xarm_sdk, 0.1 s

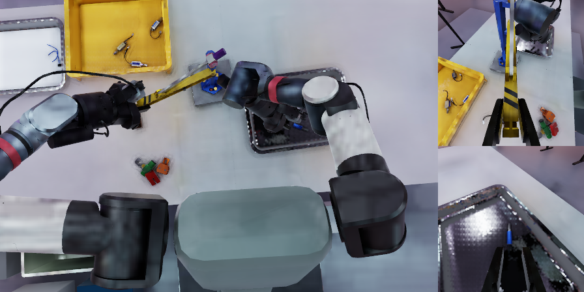R 250 -195 52, -35 -66 -66, -87 49 -2, 27. L 305 239 216, 25 -66 -71, -93 -36 0, 20. Camera 64 52 1138, 11 -1 -99, -8 -100 0
right.set_servo_cartesian([250.0, -195.1, 52.3, -178.4, -48.7, -120.3])
right.set_gripper_position(502)
left.set_servo_cartesian([305.1, 238.7, 216.0, 179.9, -45.1, -68.9])
left.set_gripper_position(373)

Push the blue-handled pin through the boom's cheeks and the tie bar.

right.set_servo_cartesian([250.3, -198.4, 48.1, -177.0, -47.3, -120.4])
right.set_gripper_position(489)
left.set_servo_cartesian([305.2, 238.6, 216.2, 180.0, -45.1, -69.0])
left.set_gripper_position(0)
